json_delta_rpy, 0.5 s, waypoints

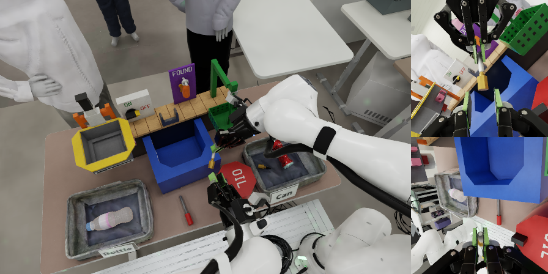R 400 -95 270, 2 70 -71, 0 -71 -70, 10. L 315 -70 246, 100 5 -5, 0 -71 -70, 34. Camera 53 45 988, 48 -15 -86, -29 -96 0

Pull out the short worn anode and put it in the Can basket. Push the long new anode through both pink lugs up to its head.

{"right": {"position": {"x": -0.2, "y": 0.5, "z": 0.4}, "rotation": {"roll": 0.2, "pitch": 0.2, "yaw": -0.1}, "grip": 0.00}, "left": {"position": {"x": 33.4, "y": 0.1, "z": -1.8}, "rotation": {"roll": -0.1, "pitch": -0.2, "yaw": 0.1}}}
